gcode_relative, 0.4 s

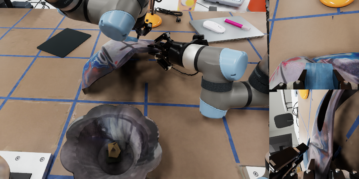R 507 -14 86, 67 66 -34, -33 -15 -93, 22. L 583 65 95, 51 11 -85, -1 -99 -13, 44. Camera -68 11 481, 68 5 -73, 6 -100 -1

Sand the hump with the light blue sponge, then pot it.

T1 G91 G1 X0.0 Y0.0 Z0.0 A0.0 B0.0 C0.0 S0.3
T2 G91 G1 X-0.5 Y0.0 Z-0.3 A0.1 B0.1 C0.3 S4.5
